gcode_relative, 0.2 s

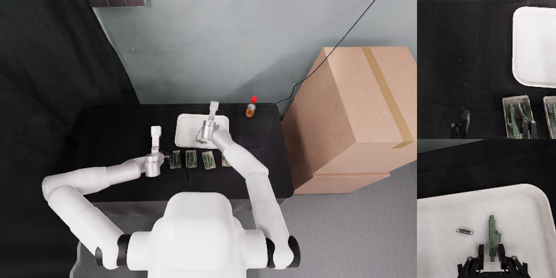R 639 -52 18, 49 -9 -87, -17 -98 0, 21. L 461 206 93, 58 5 -81, 8 -100 0, 70. Camera -4 -22 1184, 45 -1 -90, 1 -100 1

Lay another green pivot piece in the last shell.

T1 G91 G1 X0.3 Y-0.2 Z-1.5 A0.1 B-0.4 C0.1 S14.3
T2 G91 G1 X0.0 Y0.0 Z0.0 A0.0 B0.0 C0.0 S70.3
